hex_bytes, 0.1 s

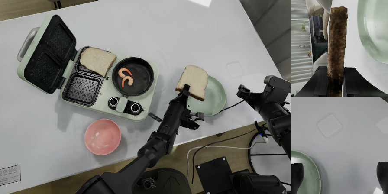R 378 626 226, 17 72 67, 93 10 -35, 83. L 141 647 244, 45 26 85, -14 96 -22, 12. Camera 762, 0 95 32, 100 0 0

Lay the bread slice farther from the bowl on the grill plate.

8008008008008008000137FC8027FE800800800FE3
